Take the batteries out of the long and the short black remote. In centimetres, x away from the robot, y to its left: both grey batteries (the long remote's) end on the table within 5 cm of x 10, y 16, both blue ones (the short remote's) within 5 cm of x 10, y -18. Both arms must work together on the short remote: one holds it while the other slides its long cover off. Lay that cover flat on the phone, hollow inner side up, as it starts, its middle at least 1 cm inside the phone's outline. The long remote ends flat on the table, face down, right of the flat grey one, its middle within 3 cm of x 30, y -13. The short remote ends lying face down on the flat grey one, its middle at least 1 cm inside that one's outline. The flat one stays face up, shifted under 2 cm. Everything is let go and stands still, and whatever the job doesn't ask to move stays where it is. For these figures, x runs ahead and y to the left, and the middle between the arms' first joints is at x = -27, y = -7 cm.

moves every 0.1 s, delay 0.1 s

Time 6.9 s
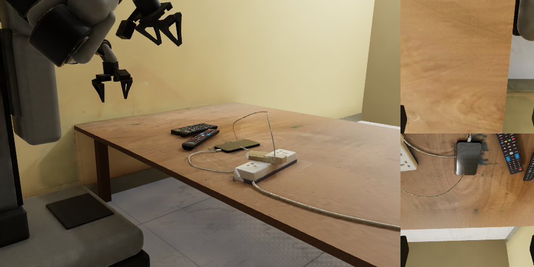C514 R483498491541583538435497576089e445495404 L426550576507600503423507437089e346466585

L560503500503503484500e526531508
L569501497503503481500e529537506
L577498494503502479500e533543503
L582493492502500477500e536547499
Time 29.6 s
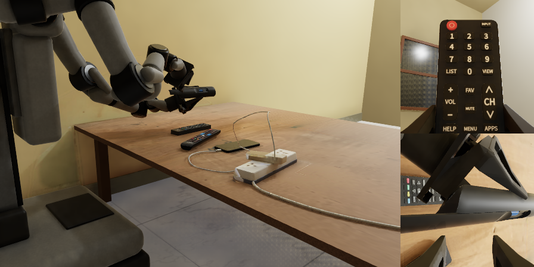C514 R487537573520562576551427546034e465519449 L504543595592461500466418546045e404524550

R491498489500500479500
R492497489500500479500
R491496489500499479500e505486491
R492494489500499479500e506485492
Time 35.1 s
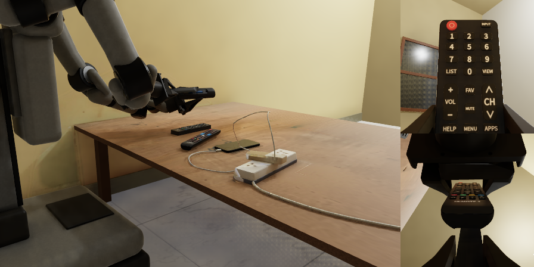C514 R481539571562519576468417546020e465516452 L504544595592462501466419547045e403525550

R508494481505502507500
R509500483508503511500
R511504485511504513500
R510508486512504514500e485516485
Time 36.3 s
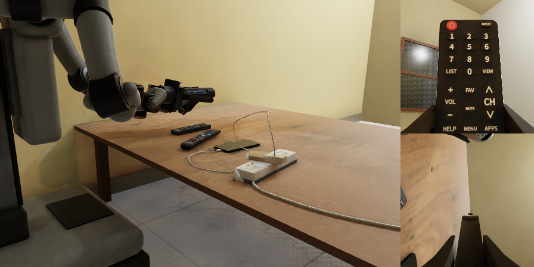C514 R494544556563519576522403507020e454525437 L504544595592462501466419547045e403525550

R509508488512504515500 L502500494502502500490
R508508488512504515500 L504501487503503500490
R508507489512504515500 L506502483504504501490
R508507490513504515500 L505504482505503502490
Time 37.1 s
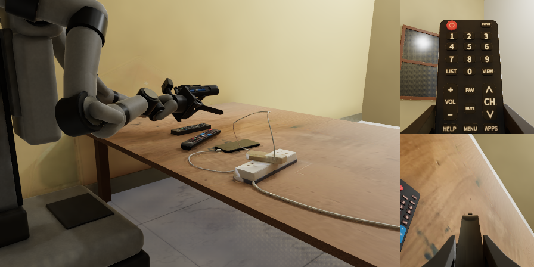C514 R504550546563519575557423471020e439534433 L507541587591459493466417544045e403526548

R509508489512504515500 L506510480506504504490
R509509490512504515500e476512506 L506510481506503504490
R508510490512504516500e476512508 L507510479506504504490
R510512489511504516500 L507511478506504504490
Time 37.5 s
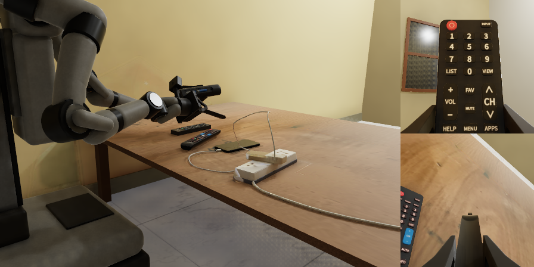C514 R508551542563518576570443456020e432538434 L509540581591459488467415541045e403528546

R510512489511503516500 L506510479507504504490
R510511489512504516500 L506510480506503504490
R510511489512504516500 L507510480506504503490
R509511490512503516500 L507511479506504504490
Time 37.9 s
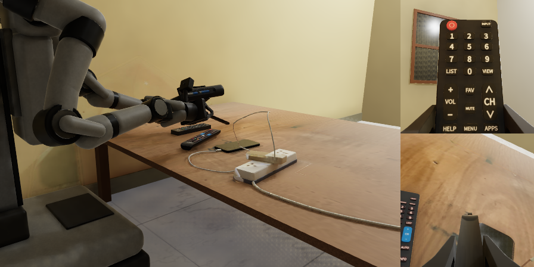C514 R512554537563519575577468444020e425541436 L511540574590461482469413538045e403529545

R510511489511504515500 L506510481506504504490
R510511491510504515500 L505511483507503504490
R509516493505503514500 L505511484506503504490
R510519494501502513500 L503510487505502503490
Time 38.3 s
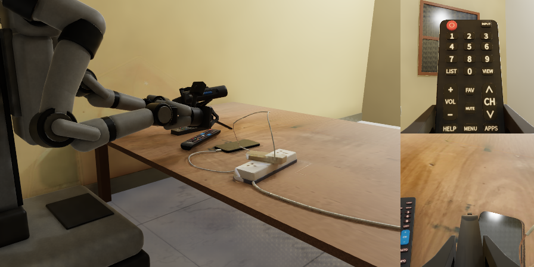C514 R517558533563521575577493437020e422543440 L513541569590462476472411535045e403529544

R510523496495501511500 L503510490504502503490
R512522498491500509500 L502510489504502503490
R511520500490499508500 L502510492504501503490
R508519500492499507500 L502511492504501504490
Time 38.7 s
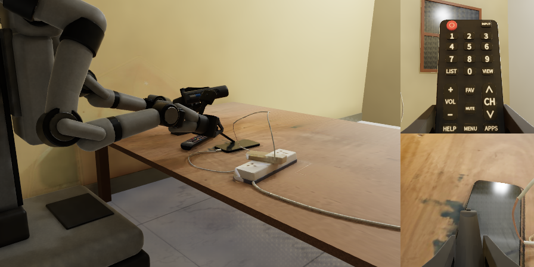C514 R521567531560536571576500436020e425543442 L514541566589463475472410534045e403529544

R505518499493499506500 L501510494503501503490
R502512499495499504500 L501510494503501503490
R502511499496499504500 L501510494503501504490
R502512499496499504500 L501510495503501504490
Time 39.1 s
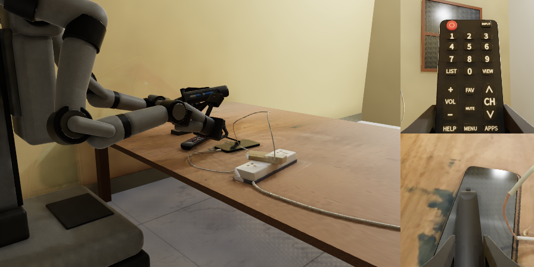C514 R524571531558544568576499435020e429543444 L514541566589463474472410533045e403529543

R501513499496499504500 L501506497502501502490
R501510500496499503500 L500504498
R500509500497499503500
R500509500497499503500
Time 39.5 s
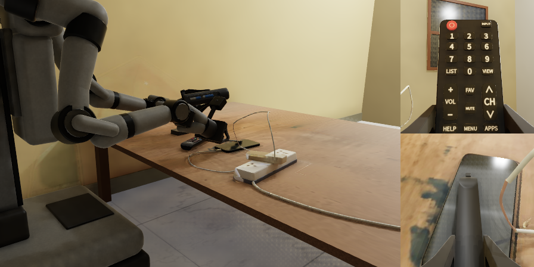C514 R525574530556549567576500435020e431542445 L514543565590465473474409531045e403529543

R499510500497499503500
R500510500496500503500
R499508500497499503500
R498506500
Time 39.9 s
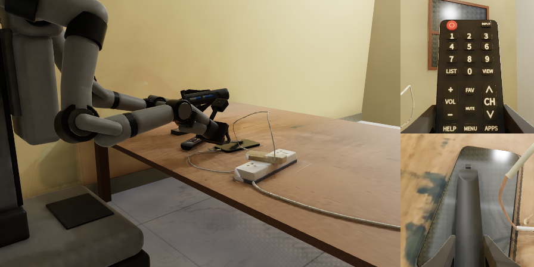C514 R526576530555553565576500436020e433542445 L514543564590466473475408531045e403529543

R498504499
R498504499
R498504499
R499503500
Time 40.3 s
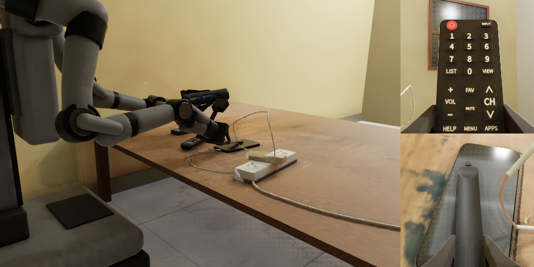C514 R526577530554553565577500436020e433542446 L514543564590466473475408531045e403529543

R499502500
hold
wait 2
R500503500
R500505501
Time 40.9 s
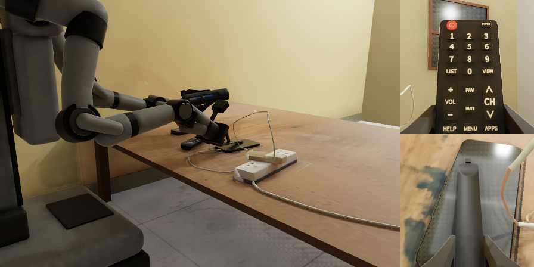C514 R526577530554554565577500436020e434542446 L514543564590466473475408531045e403529543

R499504501500500500513
R499501501500500500513
R501498500501501499509
R502497500
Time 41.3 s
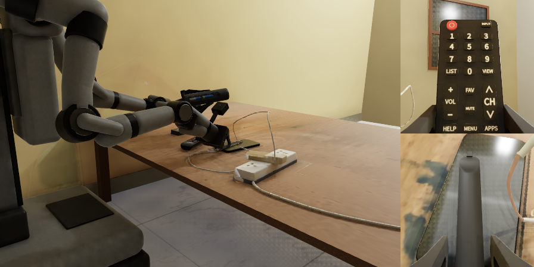C514 R525579530553555565577501436031e433542445 L514543564590466473475408531045e403529543

R487483492501500499500
R471469483
R469465486501494498529
R478472491501490499529
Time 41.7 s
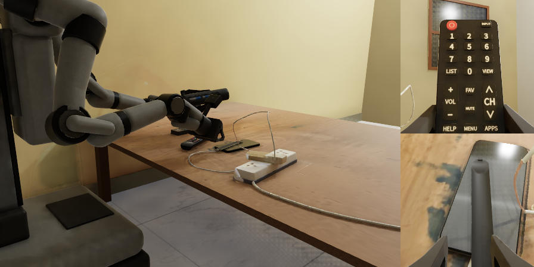C514 R516569527552553567579500439043e430541439 L514543564590466473475408531045e403529543

R488477498502485499517
R495472506504482497500
R497474509504480497500
R499471510504480497500e528481483
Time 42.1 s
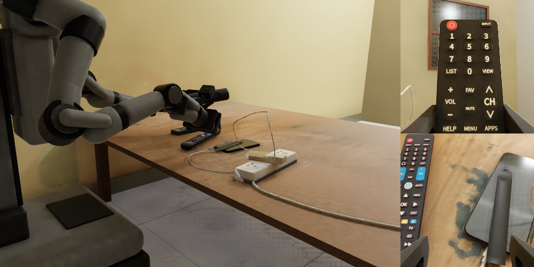C514 R513563527537551577590502456059e431538432 L514543564590466473475408531045e403529543

R500471510504480497500e529480485
R501474507503480497500
R500475507503480497500
R500474508504480497500
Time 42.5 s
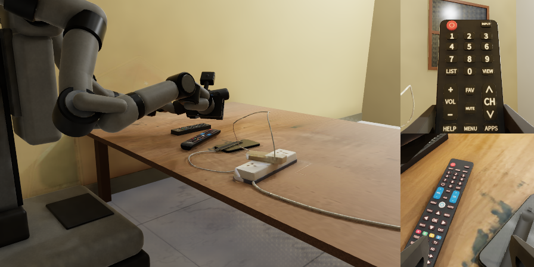C514 R511553531514546588599500484059e442531427 L514543564590466473475408531045e403529543

R501474511504480497500
R503475513504481497500
R504479522504480497500
R505484529504480497500
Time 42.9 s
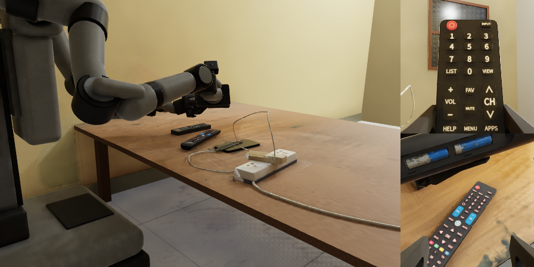C514 R511545535490542590599498512059e452524428 L514543564590466473475408531045e403529543

R508486532504482497500
R510484531504485496500
R506487525504488497500
R504490521503492498500
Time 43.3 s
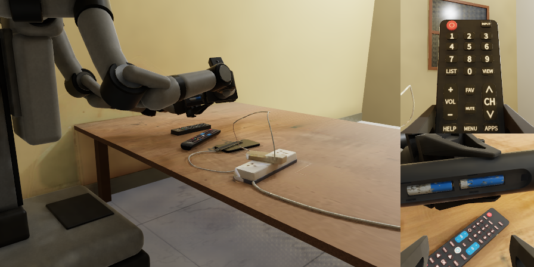C514 R514541547468539586592494538059e464519440 L514543564590466473475408531045e403529543

R501495519502494499500
R499497517502495499500
R500496513502496499500
R499496511502498499500
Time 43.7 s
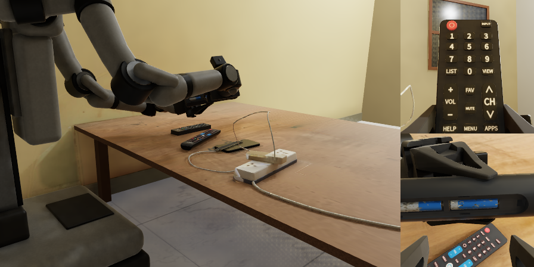C514 R514541552462538584590493543059e467518446 L514543564590466473475408531045e403529543

R497498510
R497500508
R498501507
R499500507
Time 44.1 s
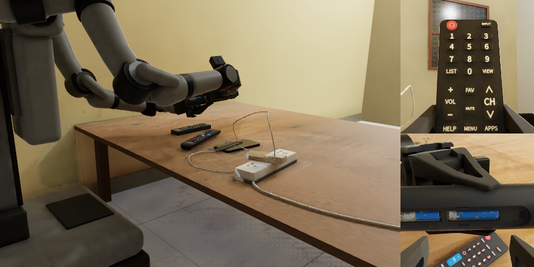C514 R513542554461538584589493545059e467518448 L514543564590466473475408531045e403529543

R499499508
R500499507
R500498505
R501498504
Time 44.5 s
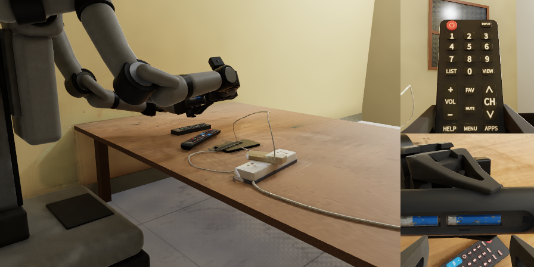C514 R512542556460538584589493545059e467519449 L514543564590466473475408531045e403529543

R501498503
R501498503
R501498503
R501498503
R501498502
hold
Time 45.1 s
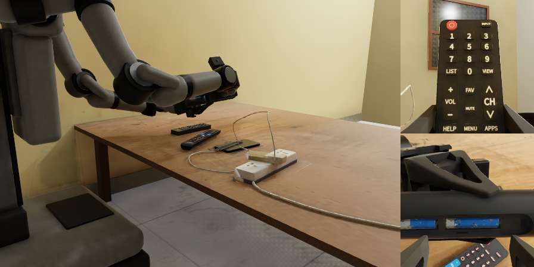C514 R512542556461537584589493545059e467519450 L514543564590466473475408531045e403529543

hold
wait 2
R499501505499499499500
R499502509499498499500
R498500509
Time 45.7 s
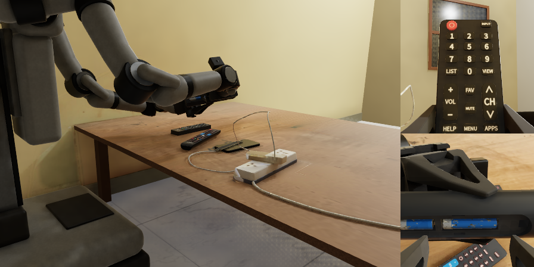C514 R512543558461538584589492545059e467519451 L514543564590466473475408531045e403529543

R498500506
R497502505
R497503505
R497502505
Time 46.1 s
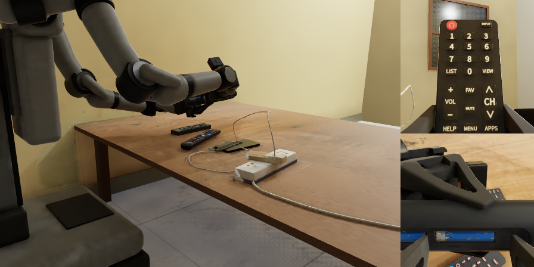C514 R512543560460538583588492546059e468519453 L514543564590466473475408531045e403529543

R498501505
R497501506
R497501505
R497500503 L501499498
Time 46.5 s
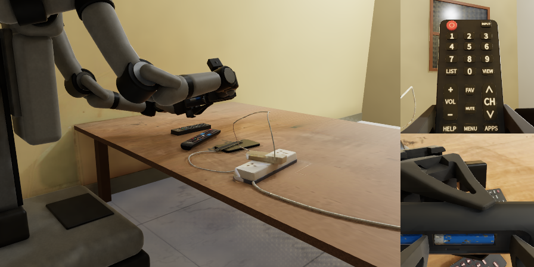C514 R511544562460539583589492546059e468519454 L514544565590466473475408530045e403529543

R497499503 L501498499
R497500503500499500494 L501498499
R496500503500499500494
R496500502500499501489 L501499498
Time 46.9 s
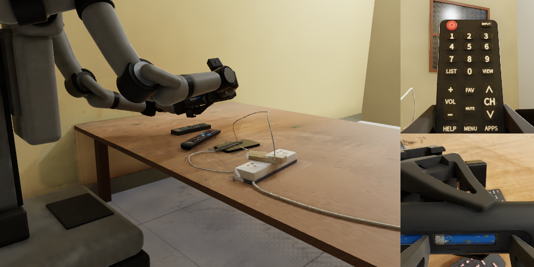C514 R511544562460539583588492546056e468519455 L514543566590466474475408530045e403529543

R497500502500499501493 L500499497
R498500502500499500487 L500499496
R498500502500500500490 L500499496
R498500502501500500494 L500500496
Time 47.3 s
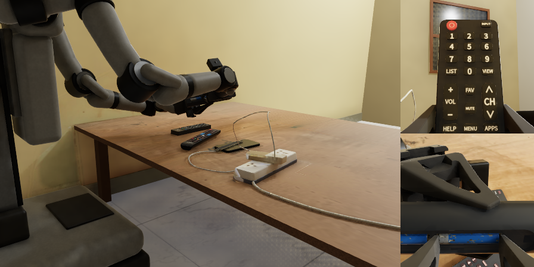C514 R511544562460539583588492547043e468518455 L514543566591466474474408530045e403529543

R498500501501500500495 L500500496
R499500501500500500495 L500499496
R499499502501500500505 L500500496
R499499502 L500500496
R499499502 L500500496
R499499502 L500500496
R498500501 L500500496
R499498497 L500500495
R501495493 L500500496
R504494487 L500500496
R505492483 L500500497
R503495477498499500500
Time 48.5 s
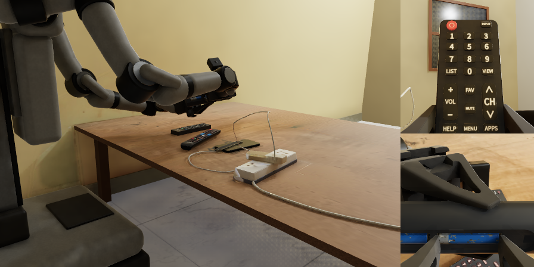C514 R512542560460538583588491546043e468518452 L515542564590465473474408531045e403529543

R500499472497498499500 L499503503
R487510473494495498500 L499502502
R478520474493494498500
R478518478493495498500
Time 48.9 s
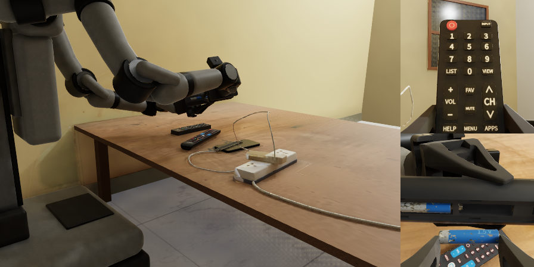C514 R510543551459543580587491549043e467517446 L515543564590466473474408531045e403529543

R476521479493495498500
R475523479492494497500
R473525478491494497500
R482517485494496499500
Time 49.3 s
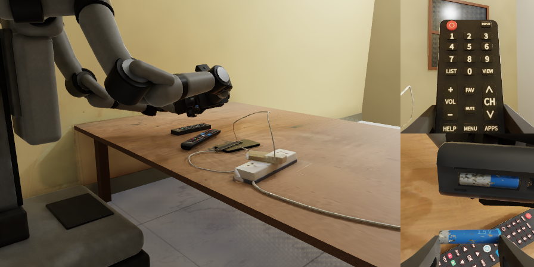C514 R501551544455552573582492556043e465517438 L515543564590466473475408531045e403529543

R483516485495496499500
R479520482493495497500
R473523479492494497500
R481517485494497499500
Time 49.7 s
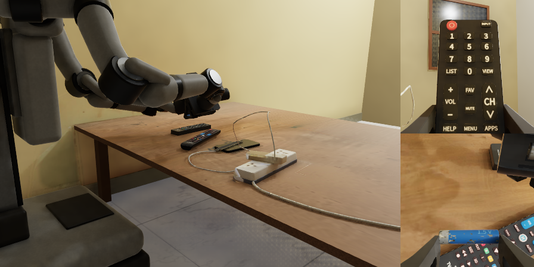C514 R492559538452560564578495563043e463516432 L515543564590466473475408531045e403529543

R483517485494497498500
R479520483493495497500e493500488
R474521481493494497500e492500487
R482516485495497499500
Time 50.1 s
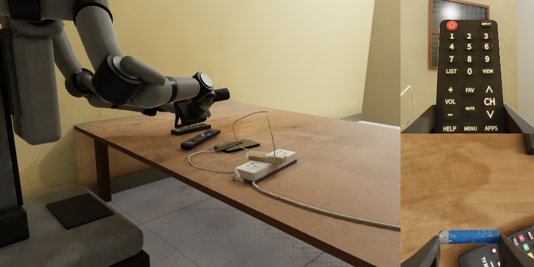C514 R486565533452565558575496566043e461515429 L515543564590466473475408531045e403529543

R488516488496497499500
R489517490496497498500
R488517491496497499500
R490513492497498499500
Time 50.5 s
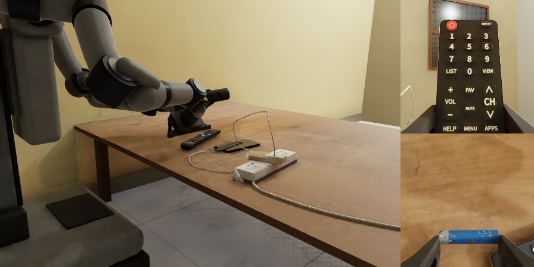C514 R480572529451570552572499569043e459516426 L515543564590466473475408531045e403529543

R494511495
R497510497
R498509498
R499509498
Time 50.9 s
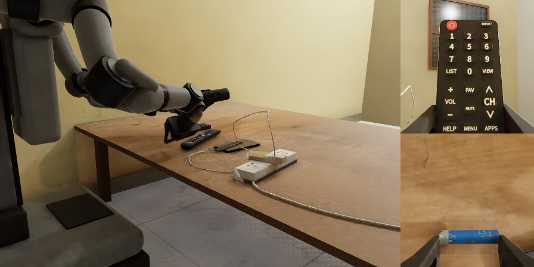C514 R479576528451571550571499570043e459516426 L515543564590466473475408531045e403529543

R499508499
R498507499
R499507498
R499507499
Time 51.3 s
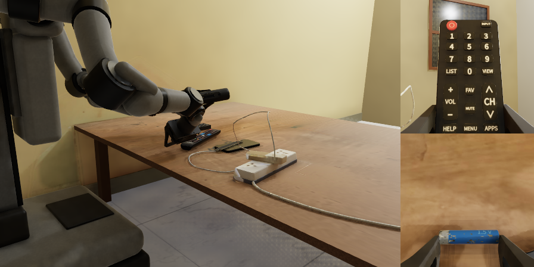C514 R479578528451571551571499570043e458518427 L515543564590466473475408531045e403529543

R499506498
R498502499
hold
hold
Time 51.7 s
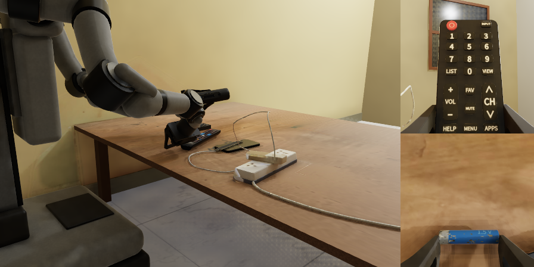C514 R479579527451571550571499570043e458518427 L515543564590466473475408531045e403529543

hold
R500501499499500501514
R500501499499500500509
R507479499502501501515
R515458498503502502509
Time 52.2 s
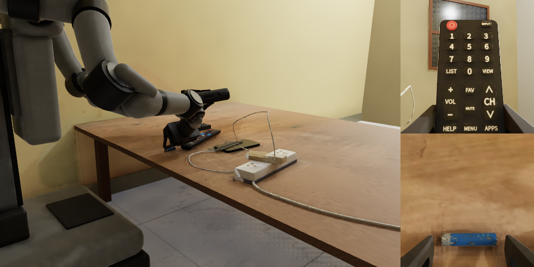C514 R478578527450570552572500570055e458517427 L515543564590466473475408531045e403529543

R525449507507505503506
R528452517510507504500
R528456525513509506500
R531457529514511507500
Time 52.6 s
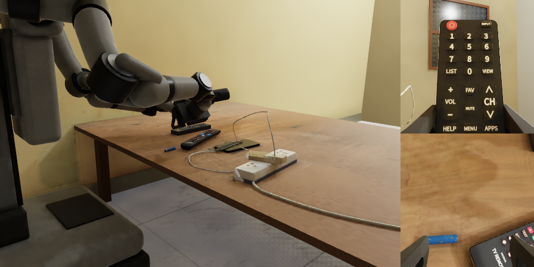C514 R489559533452560565578495562060e460515427 L515543564590466473475408531045e403529543

R533457530514511507500
R533455531515511506500e502514525
R525465529512509505500e501513524
R515476526509506504500
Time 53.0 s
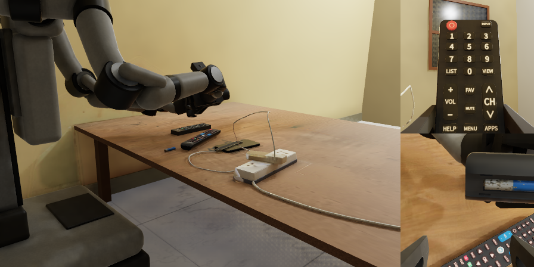C514 R500545542458545579586492551060e461519433 L515543564590466473475408531045e403529543

R505490518505503503500
R501497511502501501500
R499501507
R499501506
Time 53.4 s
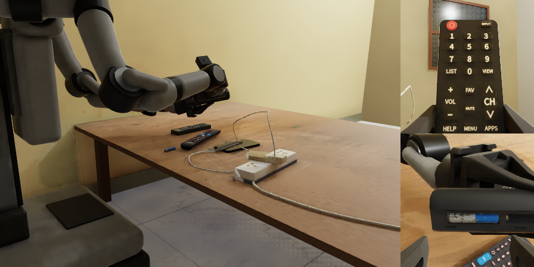C514 R502541548459539583588491547060e462521439 L515543564590466473475408531045e403529543

R500501506
R500501506
R501501504
R501500502
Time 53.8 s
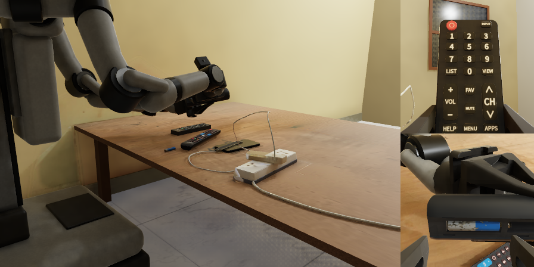C514 R501542551459538583588491547060e462522440 L515543564590466473475408531045e403529543

hold
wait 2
R499503505500501501500
R498505509
R498504507
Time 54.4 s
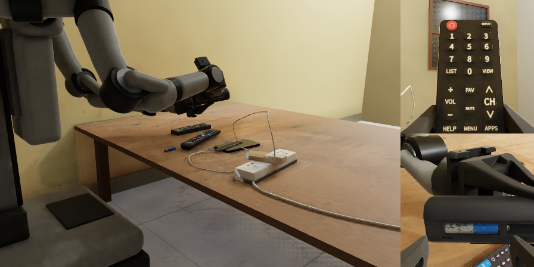C514 R500543552460538583588492547060e462522440 L515543564590466473475408531045e403529543

R499502506500501500500
R500501505
R498502506
R499501503
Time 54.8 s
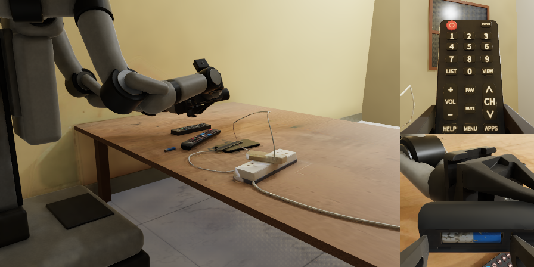C514 R499544554460538583588492546060e461523442 L515543564590466473475408531045e403529543

R500501503
R499502505
R498503506
R499502504
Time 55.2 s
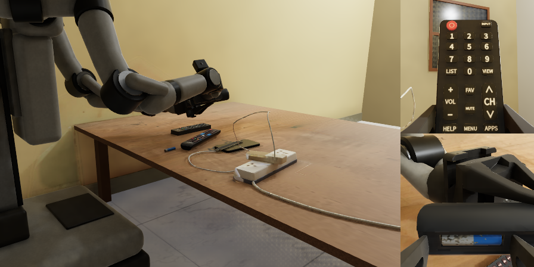C514 R499545555460538583588492546060e461523443 L514544565590466473475408531045e403529543

R499500503 L501498498
R499500502 L501499497
R499500502501501500491 L501499497
R499500502501501500491 L501498497
R499500502501500500490 L501498498
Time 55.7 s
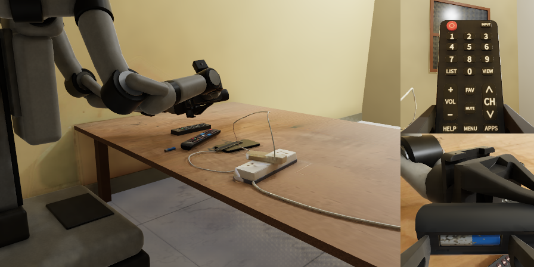C514 R499545556461538584589491545054e461523443 L514544566590467474475408530045e403529543

R498500501 L501498498
R498500501500499501488 L501499498
R498500501500499501490 L501499498
R498500501500500501493 L501498498
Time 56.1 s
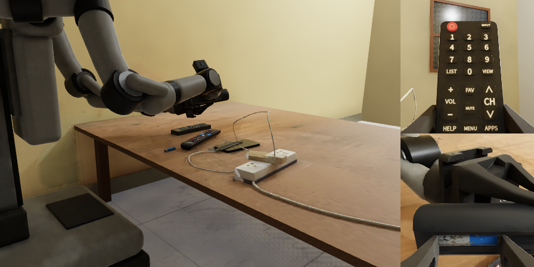C514 R499545556461538584589491545043e461523443 L514544566591467474475408530045e403529543

L501498497
L500498497
L500498497
R498501500500500501506 L501498497
L501498497
L501498497
L500498497
R502498497 L500498497
R505496493 L501498497
R508494487 L501498497
R510492483 L500498497
R506496476498499499500 L499501501
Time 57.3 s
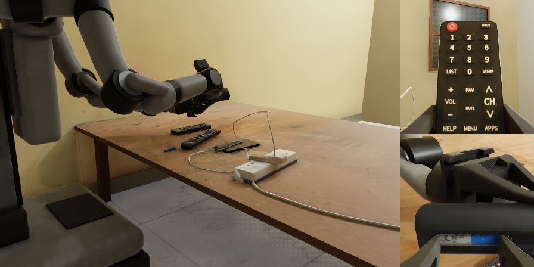C514 R501543553460538584589493545042e461522441 L515543564590466473475408531045e403529543

R501502472496497497500 L498502503
R488513472493494497500 L499502503
R480521475492493497500 L499501502
R478522478492493497500
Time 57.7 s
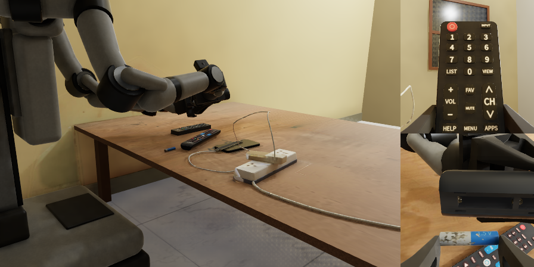C514 R499546545459544580587493549042e461520436 L515543564590466473475408531045e403529543

R479524479491493496500
R477525481490493495500
R474526482490492496500
R483518487494495498500
